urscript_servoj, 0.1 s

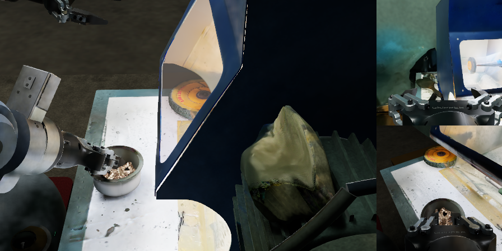R joints -61 39 -19 118 26 -27 -4, 311 -11 60, 39 63 -67, 85 -53 0, 25. L joints 123 -80 -35 -134 -8 -7 3, 305 212 220, 96 -13 -24, -14 -99 -1, 103. Camera 413 -590 546, 2 81 -59, 100 -3 0
servoj([-1.0576, 0.6849, -0.3365, 2.0531, 0.4612, -0.4722, -0.0664]) # right
rq_move(194) # right
servoj([2.1468, -1.3882, -0.6098, -2.3340, -0.1466, -0.1227, 0.0590]) # left
rq_move(0) # left

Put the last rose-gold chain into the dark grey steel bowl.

servoj([-1.0556, 0.6813, -0.3346, 2.0593, 0.4629, -0.4753, -0.0660]) # right
rq_move(192) # right
